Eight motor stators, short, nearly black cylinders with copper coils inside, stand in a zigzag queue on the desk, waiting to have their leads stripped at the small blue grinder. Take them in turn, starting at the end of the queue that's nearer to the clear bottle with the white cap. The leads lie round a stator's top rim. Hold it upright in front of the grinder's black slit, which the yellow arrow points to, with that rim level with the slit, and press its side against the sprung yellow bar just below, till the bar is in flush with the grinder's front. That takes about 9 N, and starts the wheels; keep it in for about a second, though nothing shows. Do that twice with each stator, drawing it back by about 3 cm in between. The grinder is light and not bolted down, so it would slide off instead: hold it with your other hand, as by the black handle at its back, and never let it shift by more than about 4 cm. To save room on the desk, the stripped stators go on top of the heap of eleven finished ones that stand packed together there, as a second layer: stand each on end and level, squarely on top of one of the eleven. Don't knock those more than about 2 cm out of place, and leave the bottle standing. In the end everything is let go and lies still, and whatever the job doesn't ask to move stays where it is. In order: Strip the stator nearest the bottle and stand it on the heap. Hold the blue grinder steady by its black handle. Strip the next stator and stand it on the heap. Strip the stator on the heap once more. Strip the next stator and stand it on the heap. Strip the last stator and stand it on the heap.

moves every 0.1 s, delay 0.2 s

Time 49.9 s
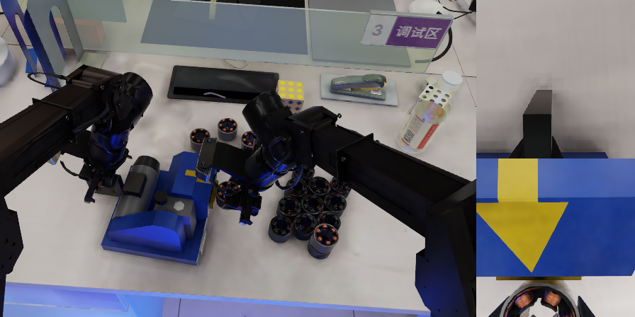C554 R503663346453588506516502599044 L445667355469595505516500599014

R472500503503497507490 L512504496498501495490
R473499502504496508490 L513504496497502494490
R474499502504496508490 L513505496497502494490
R474499502504495508490 L514504496497502494490
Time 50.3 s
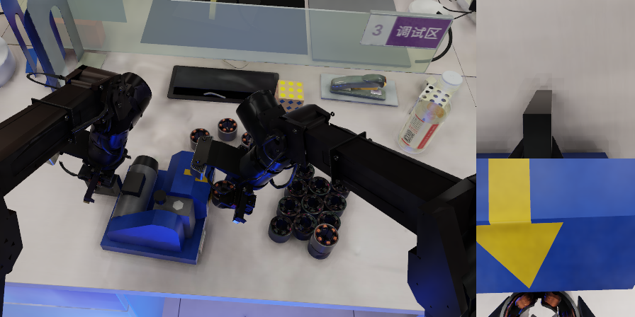C554 R502664346453588506518502598044 L444667355468595505515500599014

R475499501503495508490 L514504496497503494490
R475499501503495508490 L514504496498503494490
R475499501503495508490 L514505495498503494490
R475499501503495508490 L515505496497503494490
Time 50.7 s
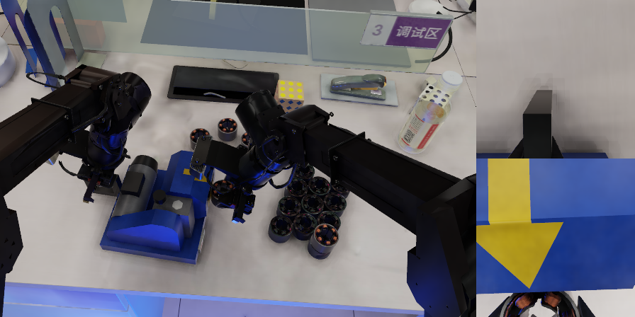C554 R501664347453588507518502598044 L444667355468595505515500599014

R476499501503495508490 L515504496497503494490
R476499500503495508490 L515504495497503494490
R476499500503495508490 L515504495497503494490
R476499501503495508490 L515505496497503494490
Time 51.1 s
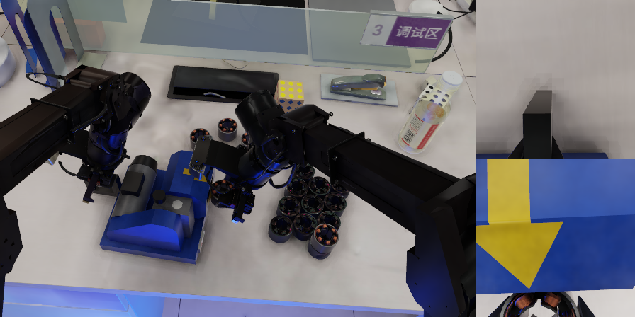C554 R501664347453588507518502598044 L444667355468595505515500599014

R476499501503495508490 L515504495497503494490
R484499499503496506490 L515504495497503494490
R492499498502496504490 L515504495497503494490
R502500497501496503490 L515504495497503494490
R512501495500497501490 L515504496497503494490
R516501494 L515504495497502494490
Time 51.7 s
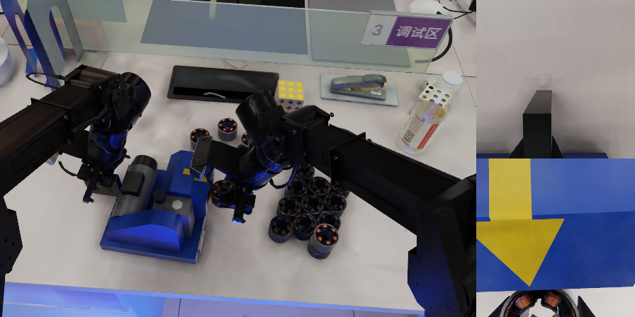C554 R502664346454588507517502598044 L444667355468595505515500599014

R523499493 L515504495497502494490
R520497496 L514505495497502494490
R514498497 L514504495498502494490
R500499497 L514504495497502494490
